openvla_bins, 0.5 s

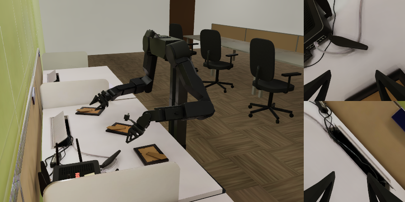R -403 39 1899, -71 54 -46, -69 -66 29, 53. L -122 215 1511, -61 79 12, 17 -2 98, 75. Base. Camera 839, 0 -94 -34

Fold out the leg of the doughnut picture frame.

154 119 97 148 64 124 138 180 135 132 133 170 104 194 128 128 128
